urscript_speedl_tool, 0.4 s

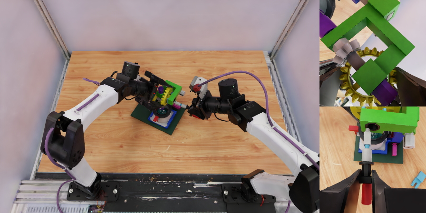R 106 749 443, -77 50 40, 44 -3 90, 18. L 8 751 507, 71 64 31, 35 -69 63, 80. Camera 954, -2 86 52, 100 2 0

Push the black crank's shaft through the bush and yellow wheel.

speedl(in_tool([0.000, 0.001, 0.000, 0.00, 0.01, -0.01]), a=5) # right
rq_move(241) # right
speedl(in_tool([-0.002, -0.001, 0.001, 0.01, 0.00, -0.01]), a=5) # left
rq_move(63) # left
